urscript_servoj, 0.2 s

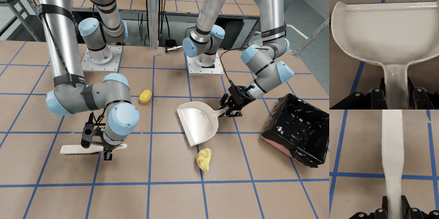R joints 104 -54 81 -113 -115 102, 657 -187 98, 2 -42 -91, -100 -5 0, 22. L joints -58 -97 -128 -54 61 110, 472 359 85, 12 -45 -88, -96 -27 0, 30. Camera 814 24 705, -50 6 -86, 2 100 6
servoj([1.8149, -0.9418, 1.4053, -1.9672, -2.0032, 1.7857]) # right
rq_move(190) # right
servoj([-1.0201, -1.6928, -2.2307, -0.9354, 1.0608, 1.9194]) # left
rq_move(168) # left

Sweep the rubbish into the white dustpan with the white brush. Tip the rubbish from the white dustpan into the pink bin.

servoj([1.8940, -1.1749, 1.7067, -2.1274, -2.0079, 1.5885]) # right
rq_move(254) # right
servoj([-1.1042, -1.5714, -2.3109, -0.9883, 1.0842, 1.9636]) # left
rq_move(255) # left
